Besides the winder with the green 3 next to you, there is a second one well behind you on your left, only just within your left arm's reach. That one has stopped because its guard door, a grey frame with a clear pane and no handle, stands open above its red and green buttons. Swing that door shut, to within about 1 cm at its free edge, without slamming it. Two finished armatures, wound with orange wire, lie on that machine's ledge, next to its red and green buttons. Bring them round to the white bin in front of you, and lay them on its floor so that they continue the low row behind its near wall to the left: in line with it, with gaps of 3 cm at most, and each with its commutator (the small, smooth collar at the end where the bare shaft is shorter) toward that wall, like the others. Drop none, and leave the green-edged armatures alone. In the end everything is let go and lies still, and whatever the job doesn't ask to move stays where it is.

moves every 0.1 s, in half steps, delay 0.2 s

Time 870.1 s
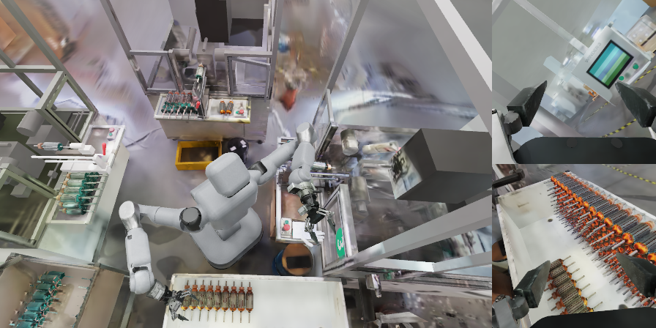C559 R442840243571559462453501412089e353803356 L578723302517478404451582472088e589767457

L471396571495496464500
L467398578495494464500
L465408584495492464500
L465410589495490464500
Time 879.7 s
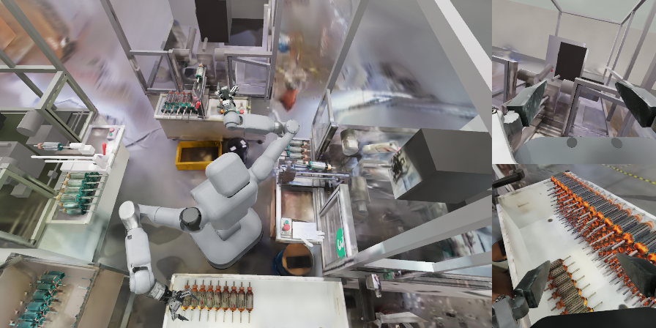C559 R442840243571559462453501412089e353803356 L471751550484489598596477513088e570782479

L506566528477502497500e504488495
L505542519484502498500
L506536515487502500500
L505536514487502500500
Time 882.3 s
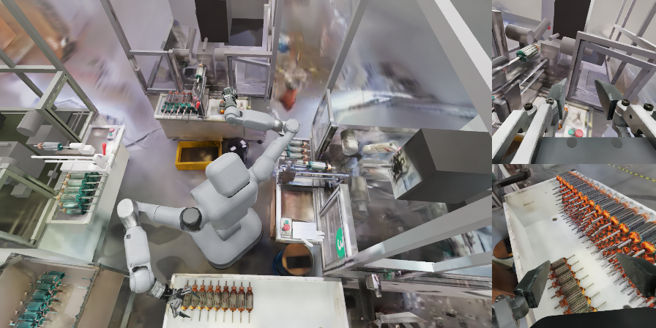C559 R442842246573559466456502410089e353797357 L476778562490520597597480514031e571780479

R499508514503498500500e499466504 L510514523499506502492
R502508517503496500500e499462504 L513514523499506502500e498488499
R498512519 L513516523497506500500e498488499
R501508518503496500500 L513510523
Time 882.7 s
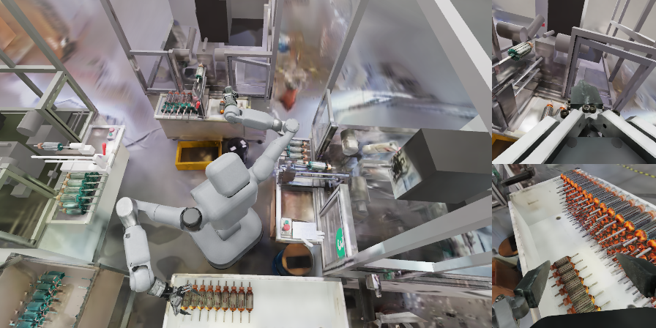C559 R443843249574559468458504409089e353793358 L478780567494522597598481510000e570779479

R501510518503494500500 L511510521499504502500
R499510517 L516514522499506502500
R498510516503496500500e500484503 L516516522499506502500
R499508517e500484503 L513516523499506502500
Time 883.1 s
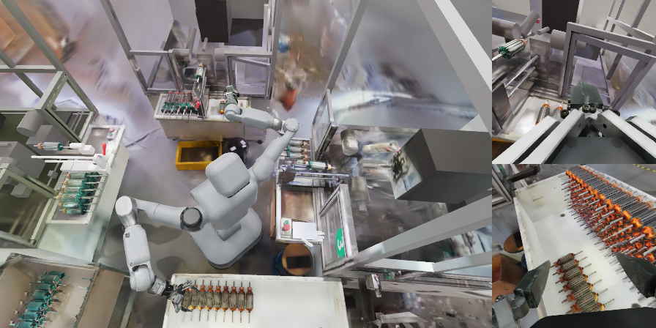C559 R443844253575560472461505408089e353790359 L481783571497523597598482507000e570778479

R499510517504496501500 L513514523
R501508518 L513514523497504500500
R502508517503496500500 L516514522497506500500
R501508518 L516514522499506502500
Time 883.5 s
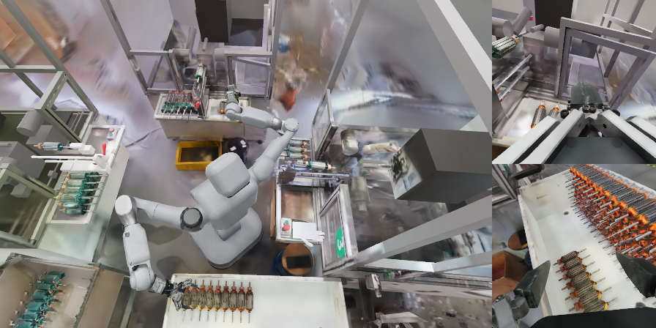C559 R443846256576560475464507407089e353788360 L483786576500523597598483504000e570779479

R499510517503496500500 L511514521
R499508517503496500500 L514514521499504502500
R499508517503496500500 L519516522
R499508517503496500500e502510507 L517516523499504502500
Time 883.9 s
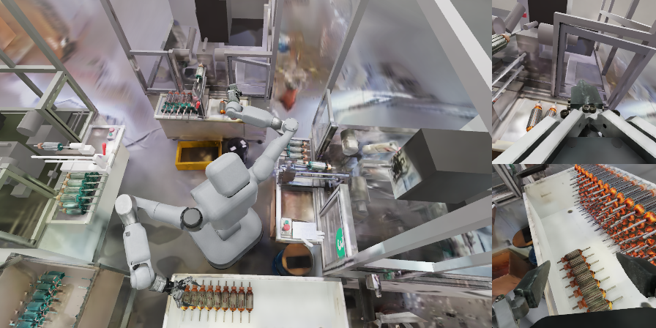C559 R443847259577560478466509406089e353788361 L486788580503524597599484501000e569779480

R499510517503496500500e502512507 L519516522499506502500e497490500
R501506516501496498500 L517514521e497490500
R501506516 L514510521500504500500
R499508514501496498500 L517510521
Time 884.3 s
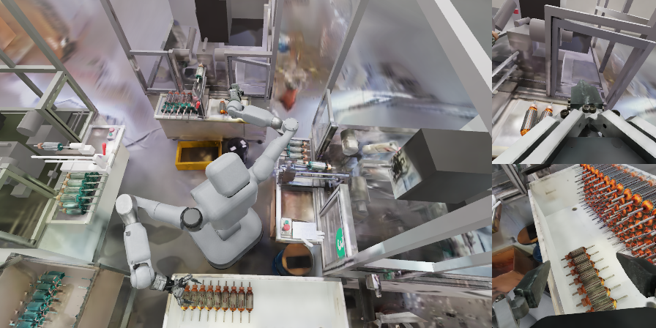C559 R443849263578560481469510405089e354789362 L490792584506525597599485498000e570779479

R501508518504496498500 L514512521499504502500
R498508516 L517514521
R499508517503496500500 L517514521500502503500
R501508518 L517514521502504501500
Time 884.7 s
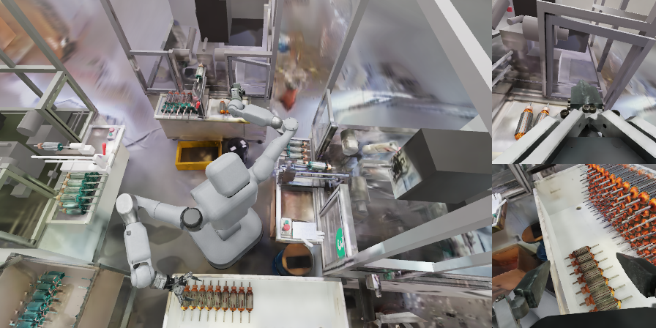C559 R444850266579560484472512405089e354789363 L493794588508526596599485496000e569779479

R499508517503496500500 L520518520
R499508517503496500500 L517516521499502502500
R499508517503496500500 L518514519
R499508517 L523514520499504502500
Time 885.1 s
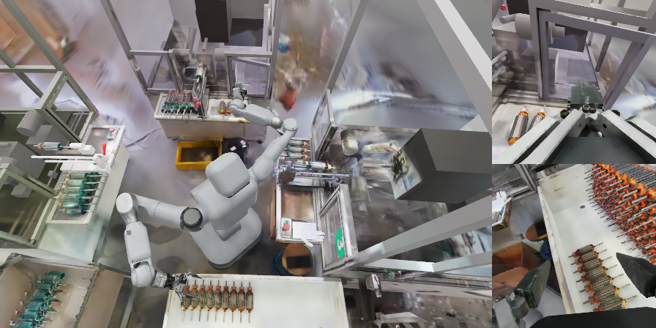C559 R444851269579559487474513404089e354788364 L496797592509525596599486494000e570779479

R498508516503496500500e502508507 L520514520
R501508518e502510504 L517514521502502501500
R501506516501496498500 L520514520
R499506517 L521518519500504500500
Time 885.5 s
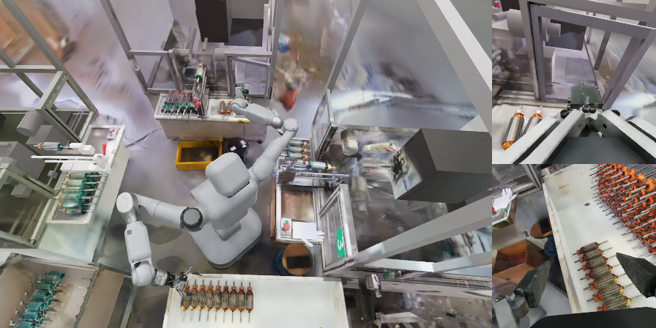C559 R444853272580560490477515404089e354788364 L499799596510526596599487493000e570780479

R501508516503496500500 L521516519
R499508517 L518514519500502503500
R499508517503496500500 L518514519
R501508518504496498500 L523514520
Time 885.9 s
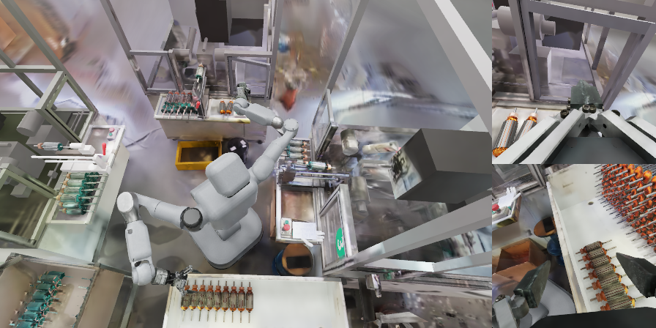C559 R444854275580559493480516403089e355789365 L503802600511525596599488492000e570781479

R499508517503496500500 L521514519
R498508516503496500500 L524514518
R499508517503496500500 L524516518502502501500
R498508519503496500500 L523516520
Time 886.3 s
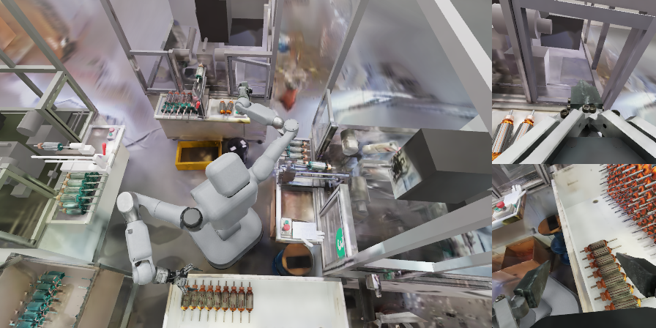C559 R444855279581559496483518403089e355788366 L507805604511525596599488491000e571781479

R498508519503496500500 L521516519
R498508516503496500500 L522514517502502501500
R498508516 L522514517
R498508516503496500500 L522516517
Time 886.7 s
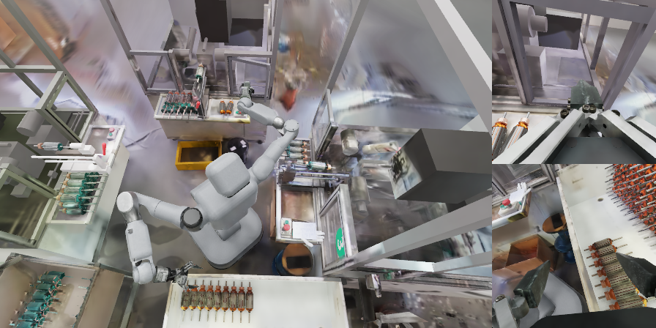C559 R444856282581558500486520403089e355788366 L510808608512525596599489491000e572782478

R498508519 L524514518502502501500
R499508517503496500500 L524516518
R498508519503496500500 L522516517
R499508517503496500500 L524514518502500501500
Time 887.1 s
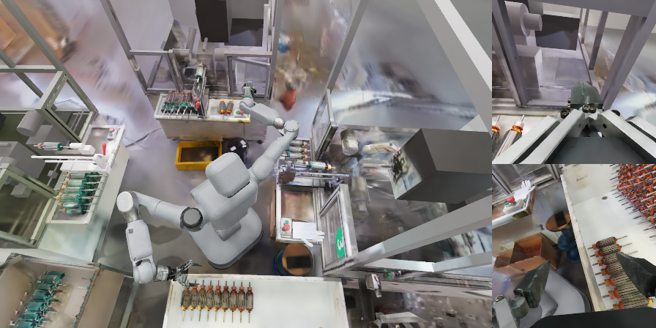C559 R444858285582558502488521403089e355787366 L514811611512524596599490490000e572783478

R499508517503496500500 L524514518
R498508519503496500500 L525516517
R498508519503496500500 L522514517502500501500
R499508517503496500500 L524514518
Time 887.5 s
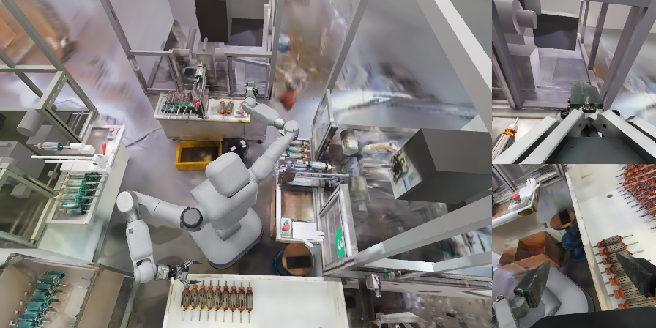C559 R444859289582557506491522403089e355787367 L518814615511523597599491490000e572783478

R499508517504496498500 L527516518
R497508518 L525514517502502501500
R497508518503496500500 L523514515
R498506519 L522516517502500501500
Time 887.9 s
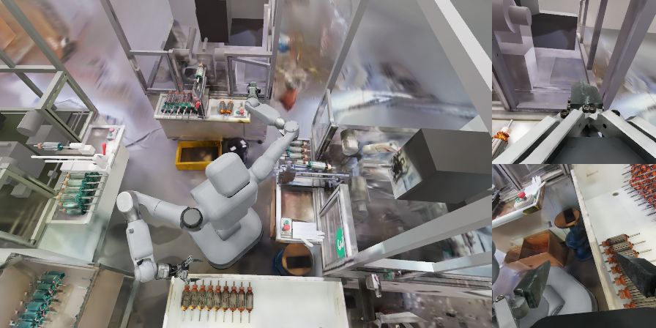C559 R444860292582557509494524403089e355786367 L522816618511522597599492491000e572784478

R498508516503496500500 L522514517
R499508517503496500500 L522514517
R499508517503496500500 L522514517502500501500
R498506519504496498500 L521514519
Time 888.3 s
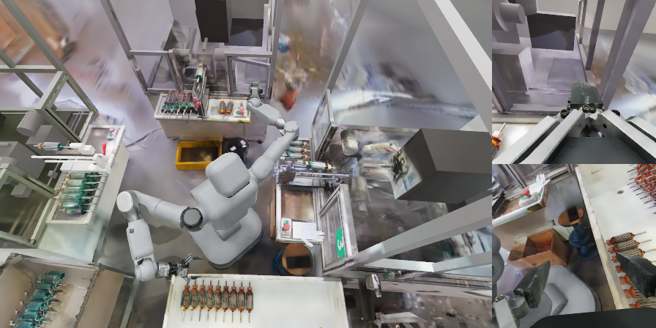C559 R444861295582556512496526403089e355786367 L526819621511521597599493491000e572784478

R498506519504496498500 L521514519
R498508516503496500500 L518512519502500501500
R498510519503494500500 L514510521
R497510520503494500500 L515510524
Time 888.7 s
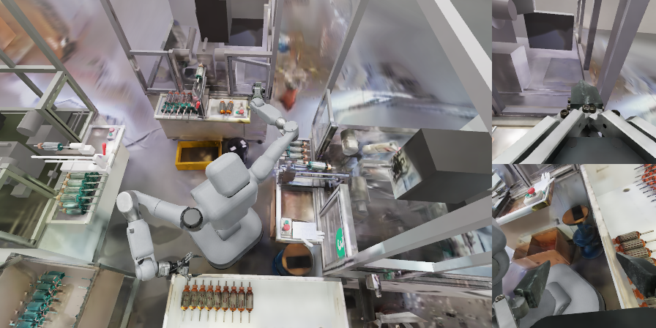C559 R444863298582555515499528404089e355786367 L531822625510521597599494491000e572785478

R497510520503496500500e498484493 L513506525
R499508522504496498500e498484493 L513508525
R498510526506494499500 L512506524502500501500
R496510528506494499500 L510504526e485512509
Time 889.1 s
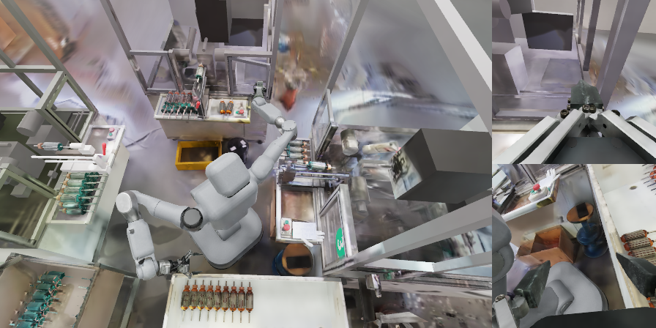C559 R443864302582554519503529404089e355784366 L533824630510520597599494491000e569785480

R496512528504494498500 L509502525
R495512529504494498500 L507502523
R495512529506492499500 L506500522502500501500
R496510528506494499500 L507500520
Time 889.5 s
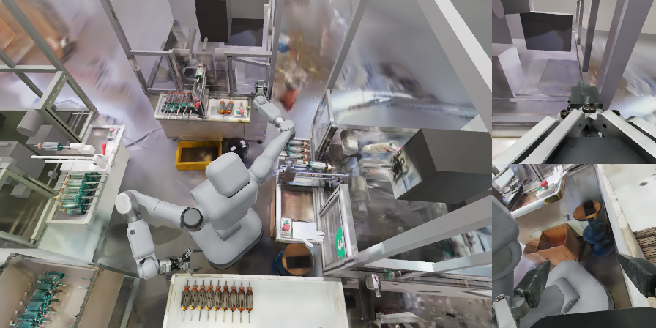C559 R443866308582553524508532405089e355783365 L536825634510520598599494491000e567787482

R495510526506494499500 L507500523503500502500
R494510528506494499500e497486488 L506498528503498502500
R495512526506494499500e497486485 L508498529503498502500
R497508518 L507496520
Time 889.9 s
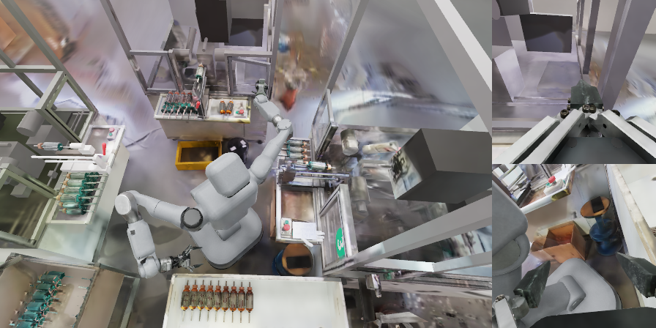C559 R442868313581551530512535407089e355783365 L537825639508519598600496492000e563787484

R496506515503496500500 L505498519
R495506519503496500500 L503498522503500502500
R494508521504496498500 L503498525
R495508519504496498500 L507498523503500502500
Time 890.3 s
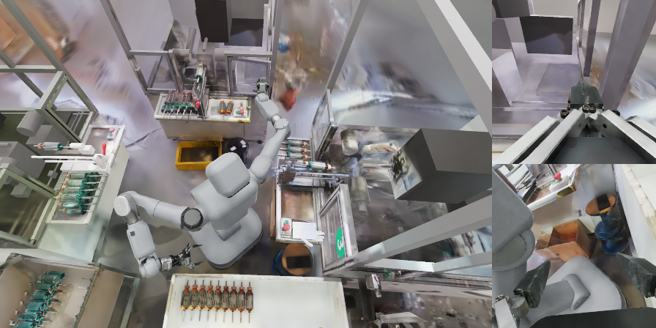C559 R442869317580550533515537408089e354781363 L538825643507518598600497493000e559788486

R497506513e498490486 L507496518
R497504513503496500500e498490486 L505496514
R495506516504496501500 L500498513502498501500
R495506516504496501500 L499500512
